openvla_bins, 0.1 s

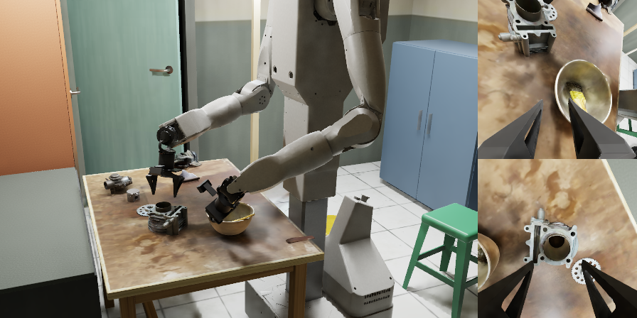R -271 123 1859, -8 99 9, -97 -10 23, 79. L -76 192 1746, -27 46 84, 66 -55 51, 44. Base. Camera 883, 0 -94 -34

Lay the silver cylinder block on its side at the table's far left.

124 128 129 129 129 130 228 128 128 128 128 128 128 125 128 128 128
